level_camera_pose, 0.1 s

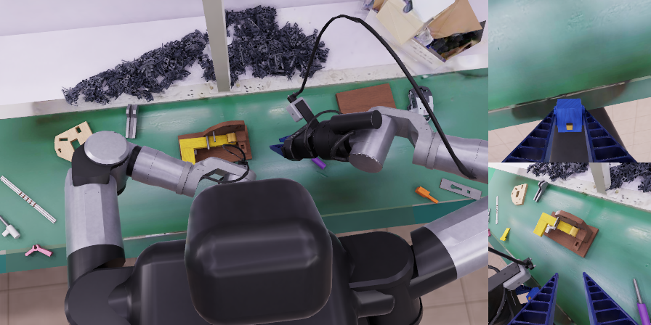R 84 954 241, -64 74 20, 68 43 60, 36. L -6 1075 70, 6 100 -3, 99 -6 -8, 37. Camera 1159, 0 98 20, 100 0 0
R521738310436574520568543560036 L498769267506600497599494492037

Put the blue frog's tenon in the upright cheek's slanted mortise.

R513728307434574509570557543036 L488760269514599498599486509000
